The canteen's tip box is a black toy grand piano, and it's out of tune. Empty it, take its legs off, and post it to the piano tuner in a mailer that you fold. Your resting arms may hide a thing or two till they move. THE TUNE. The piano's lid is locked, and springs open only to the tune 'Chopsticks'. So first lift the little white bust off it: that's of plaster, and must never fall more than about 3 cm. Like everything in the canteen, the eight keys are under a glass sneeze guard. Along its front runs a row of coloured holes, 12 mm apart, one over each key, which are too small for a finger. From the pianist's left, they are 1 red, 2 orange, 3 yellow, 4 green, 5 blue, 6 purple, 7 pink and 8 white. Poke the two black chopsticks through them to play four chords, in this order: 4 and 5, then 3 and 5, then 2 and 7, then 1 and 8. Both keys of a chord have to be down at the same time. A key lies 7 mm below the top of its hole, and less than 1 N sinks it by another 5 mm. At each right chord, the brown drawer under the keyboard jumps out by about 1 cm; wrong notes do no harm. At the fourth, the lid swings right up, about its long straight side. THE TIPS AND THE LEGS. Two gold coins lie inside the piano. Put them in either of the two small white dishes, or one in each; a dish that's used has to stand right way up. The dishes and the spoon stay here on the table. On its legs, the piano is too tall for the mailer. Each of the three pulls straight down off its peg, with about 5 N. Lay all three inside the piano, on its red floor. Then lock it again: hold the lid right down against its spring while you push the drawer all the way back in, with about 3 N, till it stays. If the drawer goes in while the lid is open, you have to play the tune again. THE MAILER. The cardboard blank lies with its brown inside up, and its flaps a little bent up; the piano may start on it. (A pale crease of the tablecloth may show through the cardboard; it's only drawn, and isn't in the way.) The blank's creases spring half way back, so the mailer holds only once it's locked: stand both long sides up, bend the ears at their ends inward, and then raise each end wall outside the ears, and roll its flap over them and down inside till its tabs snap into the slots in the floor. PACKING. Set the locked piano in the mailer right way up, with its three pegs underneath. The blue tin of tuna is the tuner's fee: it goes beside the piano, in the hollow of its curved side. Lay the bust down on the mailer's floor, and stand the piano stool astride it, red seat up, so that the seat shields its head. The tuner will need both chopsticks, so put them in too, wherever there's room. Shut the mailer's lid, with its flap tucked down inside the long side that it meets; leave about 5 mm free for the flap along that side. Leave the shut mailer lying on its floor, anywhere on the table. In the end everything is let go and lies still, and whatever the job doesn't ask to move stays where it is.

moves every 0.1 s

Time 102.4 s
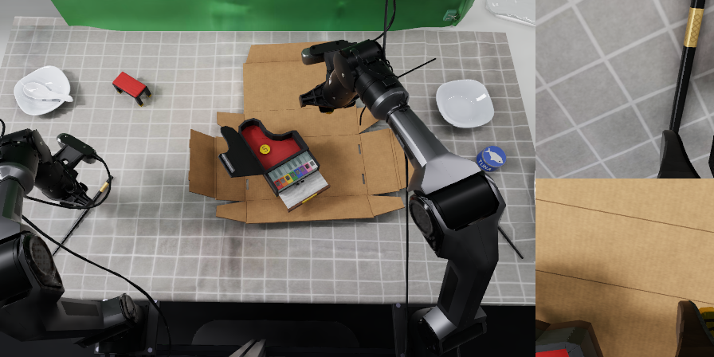C570 R530685360492596526597502524020 L396699312494599491586501449021

R539502521500510500490
R541502520500510500490
R541503518500510500490
R542503517500510500490
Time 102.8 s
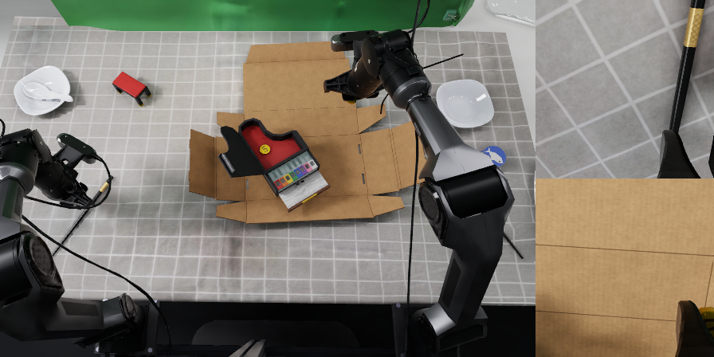C570 R543686366495596526599502512020 L396699312494599491586501449021

R542504515500510500490
R543503514500510500490
R542503514500510500490
R543503513500510501490
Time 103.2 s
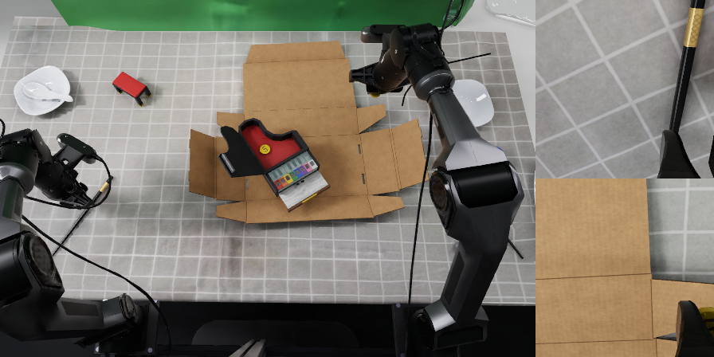C570 R555687370498596527600502502020 L396699312494599491586501449021

R544504511500510501490
R544504509500510500490
R544504507500509500490
R545504507500509500490
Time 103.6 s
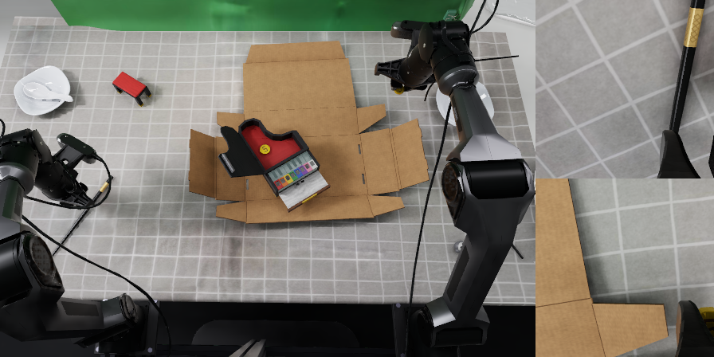C570 R569689373500596526599503490020 L396699312494599491586501449021

R544503506500509500490
R545504504500510500490
R545505502500510500490
R545505501500510500490
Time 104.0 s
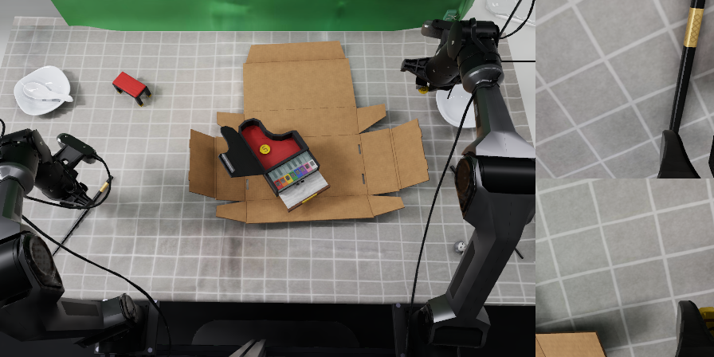C570 R583691374503597526598503479020 L396699312494599491586501449021

R545505500500510500490
R545506500500510501490
R544506499500510501490
R543511496500509501490
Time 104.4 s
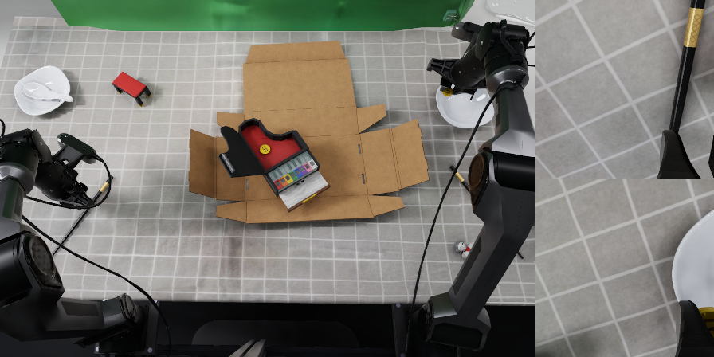C570 R597693374505597525594503467020 L396699312494599491586501449021

R540514494499508500490
R536515494499508500490
R526513495499505500490
R515516497499503500490
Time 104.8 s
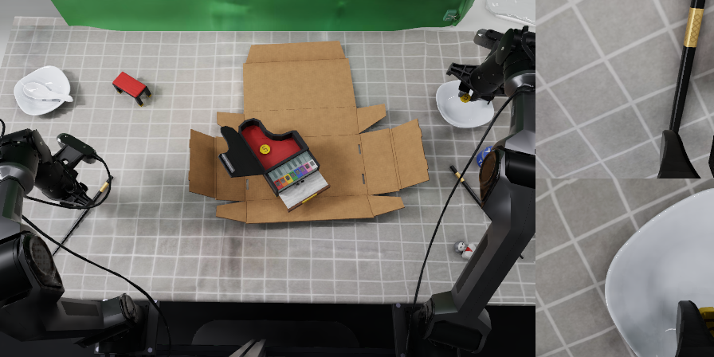C570 R609697372507597523591503459020 L396699312494599491586501449021

R507519498
R503520499499500500490
R502518499
R502515499
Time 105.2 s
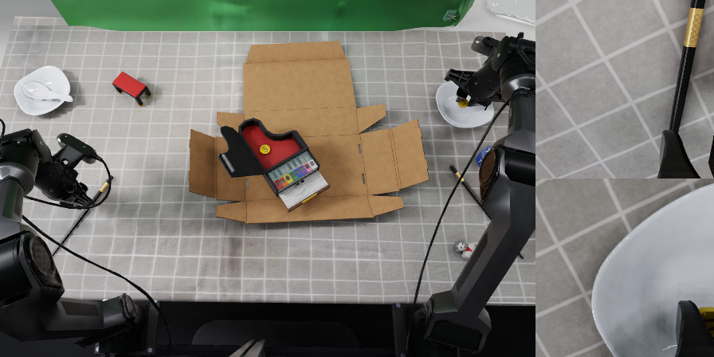C570 R610703372507597522591503458020 L396699312494599491586501449021

R502513499
R502512500499500500490
R502511499
R502510499
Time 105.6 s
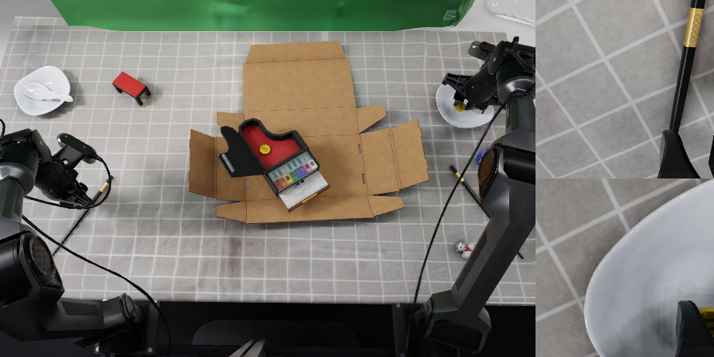C570 R610707372507598521591503458020 L396699312494599491586501449021

R502508500
R502506500
R501505499
R501504499
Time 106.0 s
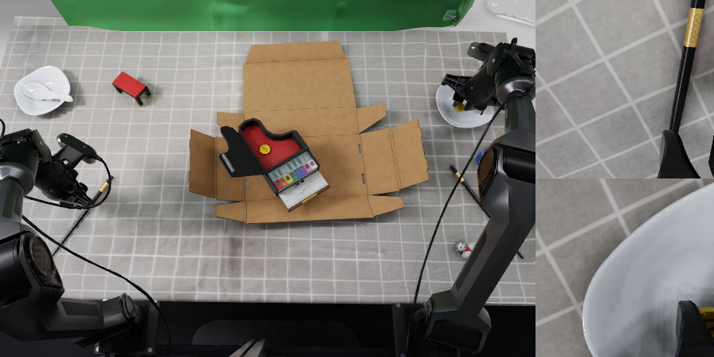C570 R610708372507597521591503458020 L396699312494599491586501449021

R501503498
R501503498
R501502499
R501502499
R501502499
R501502499
R501502499
R501502499
R501502499
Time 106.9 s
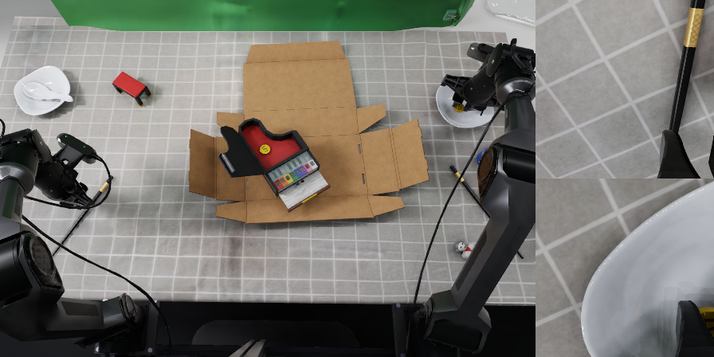C570 R610708372507598521591503458020 L396699312494599491586501449021

hold
hold
hold
hold
R501499500500500500514
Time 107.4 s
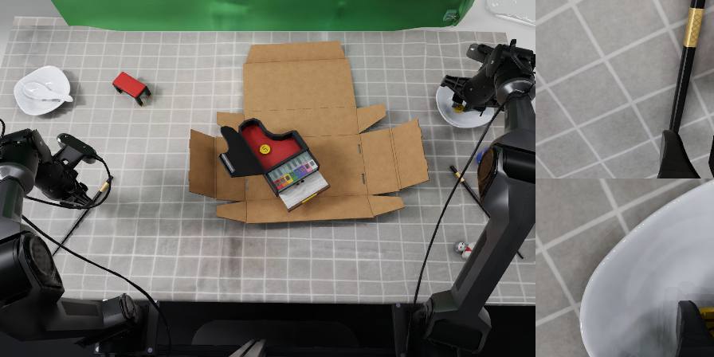C570 R610709372507598521591503458022 L396699312494599491586501449021

R501499500500500500512
R501499500500500500507
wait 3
R500489498
R499478497
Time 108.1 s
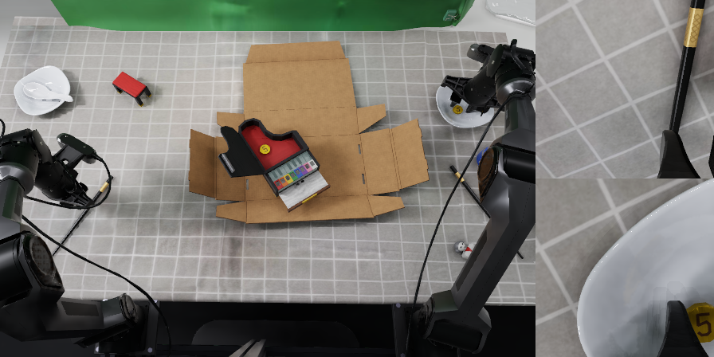C570 R610708372507598521591503458031 L396699312494599491586501449021

R499468495
R499459496502500500500
R485464499503496499500
R470472502503492499500
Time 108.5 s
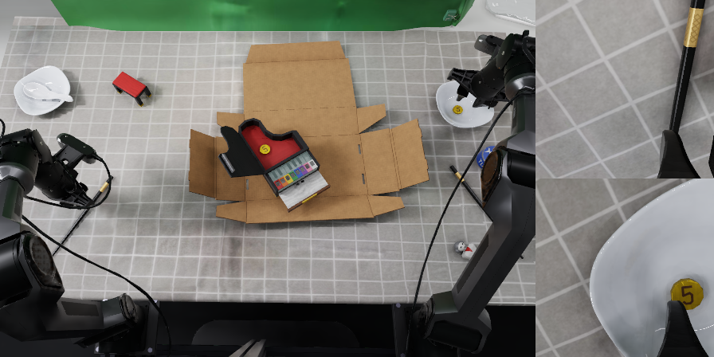C570 R609699371507597522591503459031 L396699312494599491586501449021

R466480504502491499500
R457486502500489500500
R455489500500489500500
R456489498500489500500
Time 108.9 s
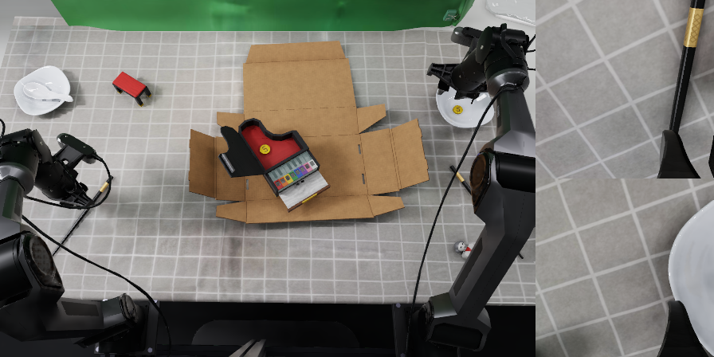C570 R598695373505597524595503468031 L396699312494599491586501449021

R455488497500488499500
R454488496500488499500
R455488495500488500500
R456489493500488499500
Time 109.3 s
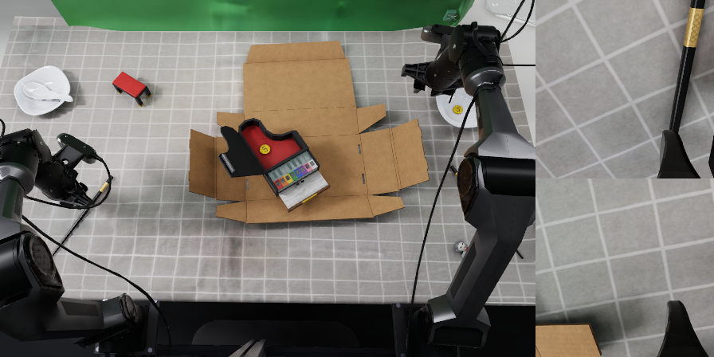C570 R582692373501597525598503482031 L396699312494599491586501449021

R456489491500488499500
R457489491500489499500
R457490489500488499500
R457490487501488499500
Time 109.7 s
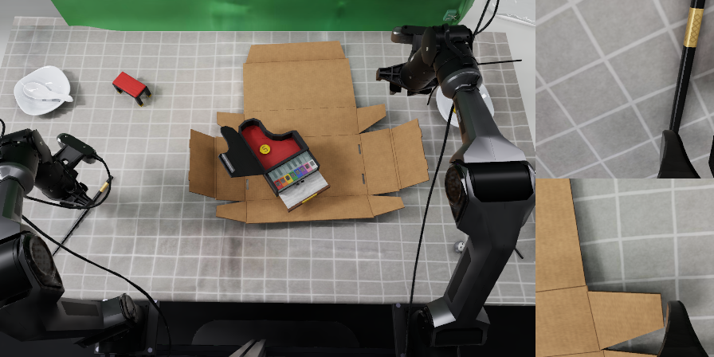C570 R568690370498597525600503495031 L396699312494599491586501449021

R459490486501488499500
R459489486501488499500
R459489486501487499500
R460489485501488499500
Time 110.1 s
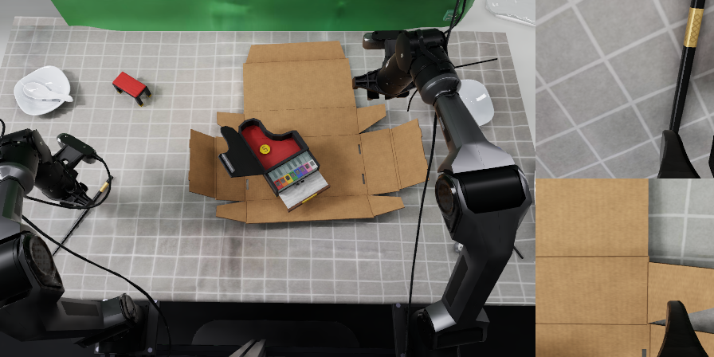C570 R555688367495597525600503508031 L396699312494599491586501449021

R460490482501487499500
R460490480501487499500
R462491480501487498500
R463491479501488499500
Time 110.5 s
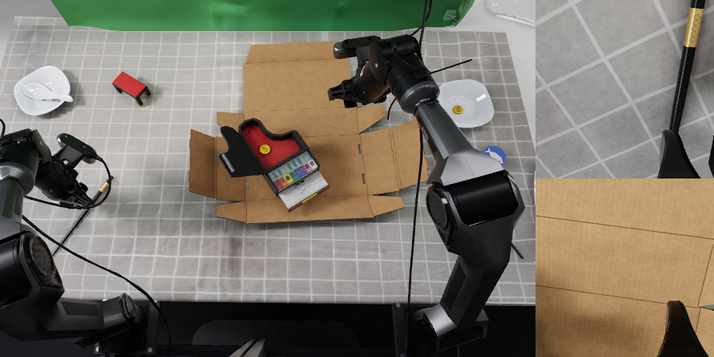C570 R543686362492597524598503520031 L396699312494599491586501449021

R463490477501487499500
R464491476501488499500
R464491475501487499500
R465492474501487499500
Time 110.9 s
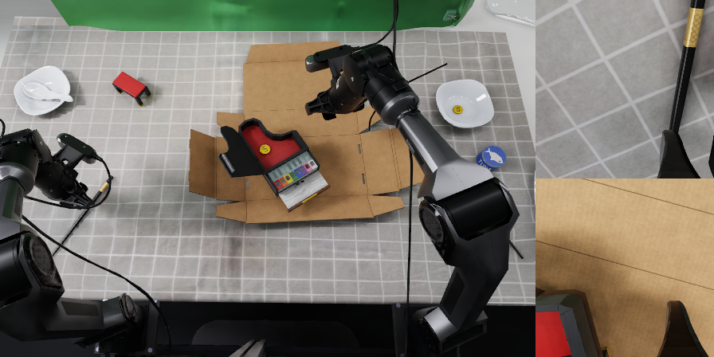C570 R529684354489597523594502535031 L396699312494599491586501449022

R469492475502488499500
R479494481501491499500
R483495484501493499500
R485496486502493499500
